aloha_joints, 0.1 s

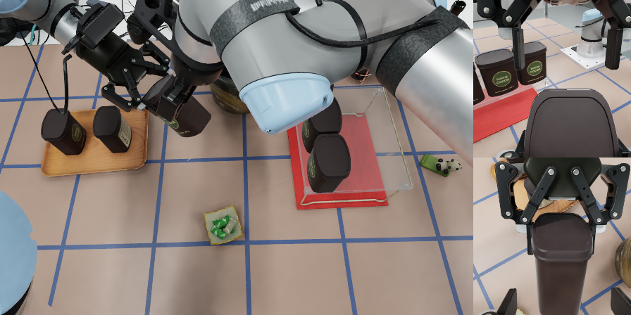R joints 117 -77 80 -114 -79 -31, 516 105 359, 19 34 -92, 87 -50 0, 88. L joints -81 -116 -69 -133 49 149, 542 150 315, -44 -75 -50, -86 50 1, 71. Camera 183 1 804, 42 3 -91, -1 -100 -4
[-1.409, -2.022, -1.205, -2.320, 0.848, 2.593, 0.81, 2.051, -1.339, 1.388, -1.983, -1.387, -0.541, 1.00]

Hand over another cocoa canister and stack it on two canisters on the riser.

[-1.409, -2.022, -1.205, -2.320, 0.848, 2.593, 0.36, 2.056, -1.313, 1.420, -2.046, -1.382, -0.534, 1.00]
